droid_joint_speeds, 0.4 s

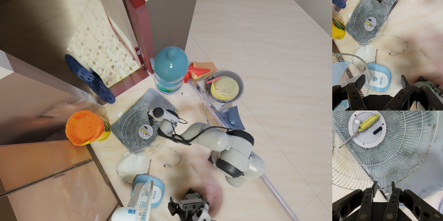R joints -6 27 10 -109 -7 134 -43, 623 -196 112, -1 -1 -100, 78 -63 -1, 38. L joints -41 -77 6 -162 18 99 20, 241 143 387, 32 1 -95, -81 -51 -28, 87. Camera 528 -131 1191, 10 -14 -99, -81 -59 0

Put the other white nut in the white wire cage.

[-0.17, -0.04, 0.03, -0.19, -0.02, 0.15, -0.54, 0.56, 0.00, 0.00, 0.00, 0.00, 0.00, 0.00, 0.00, 0.01]
